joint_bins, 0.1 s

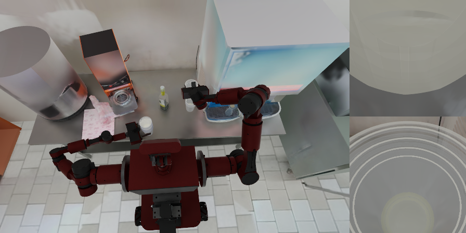R joints 55 96 -45 -105 70 45 118, 544 -201 333, 84 5 -53, 6 -100 0, 83. L joints 42 42 -5 -117 -143 1 90, 366 129 68, 29 -94 -17, -96 -29 0, 71. Camera -167 -42 1278, 46 -3 -89, -7 -100 0

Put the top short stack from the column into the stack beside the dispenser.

127 128 127 129 128 128 128 197 128 128 128 128 128 128 128 177
